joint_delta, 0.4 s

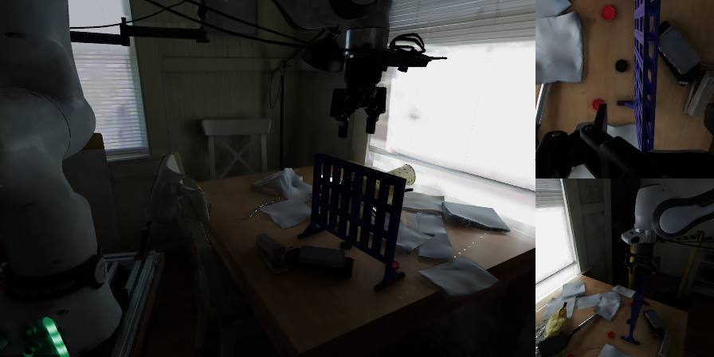R joints -3 8 23 -108 -5 116 -91, 564 188 312, 1 -1 -100, -92 -39 0, 88. Camera 249 -455 448, 16 93 -33, 99 -17 0

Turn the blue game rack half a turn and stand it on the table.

R497497500498504495492501
